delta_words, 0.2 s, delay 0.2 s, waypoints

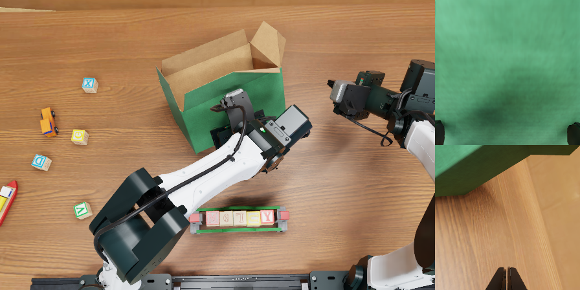R 248 725 396, -65 43 62, 20 -69 69, 0. L 21 763 310, -31 73 61, 91 3 42, 77. Camera 882, -1 94 33, 100 1 0

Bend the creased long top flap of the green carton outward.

R right 0 tipaway 0 L right 9 down 8 near 22 tipaway 10 ccw 1 tipleft 5 open 1
